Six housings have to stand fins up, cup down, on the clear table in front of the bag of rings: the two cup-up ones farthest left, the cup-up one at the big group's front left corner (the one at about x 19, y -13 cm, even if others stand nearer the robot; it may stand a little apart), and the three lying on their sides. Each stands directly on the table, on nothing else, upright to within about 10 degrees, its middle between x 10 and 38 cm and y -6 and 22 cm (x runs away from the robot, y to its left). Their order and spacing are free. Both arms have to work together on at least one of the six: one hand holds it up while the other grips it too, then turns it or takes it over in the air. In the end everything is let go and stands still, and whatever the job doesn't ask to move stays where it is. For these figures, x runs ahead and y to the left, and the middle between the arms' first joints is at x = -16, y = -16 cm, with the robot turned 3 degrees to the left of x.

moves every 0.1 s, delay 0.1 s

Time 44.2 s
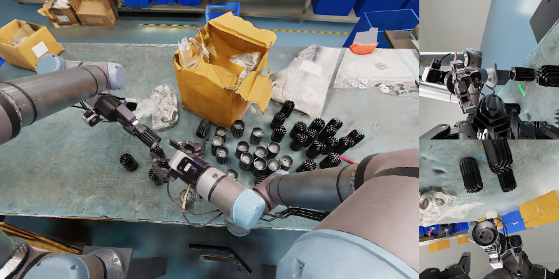C561 R465633319425522562434475429066 L448641335578526444474596510048

R571529490477517486500 L509526535528490551490
R589538489471522482500 L510532540532489560490
R603545487466525479500 L511534545536488566490
R611549485463527478522 L511535546537487566490
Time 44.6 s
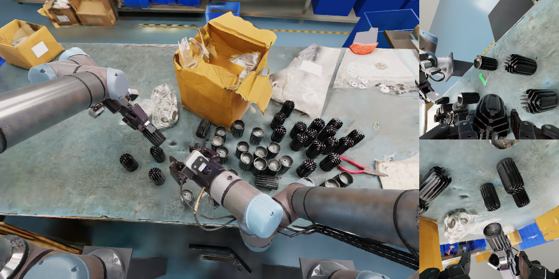C561 R480638317436541566423471443066 L450648341561567457438574527048

R616551483462528477522 L510535547537487563490
R618552482461528477522 L509538540532489552490
R618552481461529476522 L507542533526492541490
R618551480460529476507 L506546522518494527490
